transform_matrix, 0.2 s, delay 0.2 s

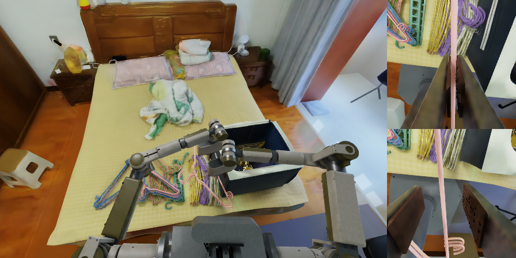R 390 -67 478, 0 0 -100, 35 -94 0, 40. L 518 -17 457, -1 0 -100, 35 -94 0, 4. Camera -52 78 1407, 64 0 -77, 2 -100 1
right matrix: 0.937 0.348 0.002 0.390 0.348 -0.937 -0.002 -0.067 0.001 0.002 -1.000 0.478; gripper: 0.040
left matrix: 0.936 0.351 -0.010 0.518 0.351 -0.937 -0.004 -0.017 -0.010 0.000 -1.000 0.457; gripper: 0.004

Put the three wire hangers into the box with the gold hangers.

right matrix: 0.938 0.348 0.000 0.391 0.348 -0.938 -0.002 -0.066 -0.001 0.002 -1.000 0.455
left matrix: 0.937 0.349 -0.007 0.517 0.349 -0.937 -0.004 -0.019 -0.008 0.001 -1.000 0.457; gripper: 0.000
